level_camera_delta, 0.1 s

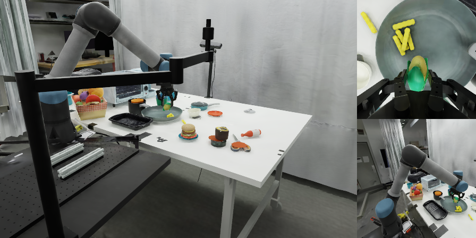R -69 450 1549, 0 100 0, -98 0 19, 43. Camera 524, 0 33 94, 100 0 0

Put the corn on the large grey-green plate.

R445505522500500499460
